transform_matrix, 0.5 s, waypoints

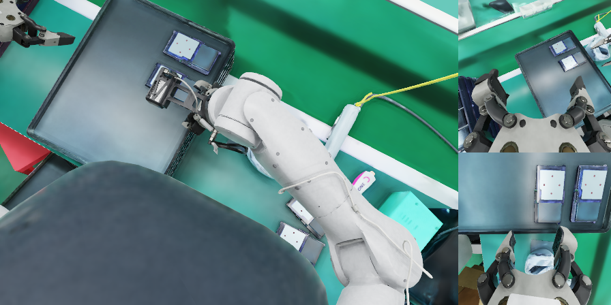R 352 161 179, 2 51 -86, 100 5 6, 78. L 356 444 320, 74 -33 -59, -40 -92 1, 121. Camera 192 -13 933, 15 8 -99, 49 -87 0
right matrix: -0.074 0.997 0.024 0.352 0.856 0.051 0.514 0.161 0.511 0.058 -0.858 0.179; gripper: 0.078
left matrix: 0.540 -0.402 0.740 0.356 -0.229 -0.916 -0.330 0.444 0.810 0.009 -0.587 0.320; gripper: 0.121

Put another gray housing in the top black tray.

right matrix: -0.055 0.998 0.002 0.275 0.919 0.050 0.392 -0.011 0.391 0.024 -0.920 0.130
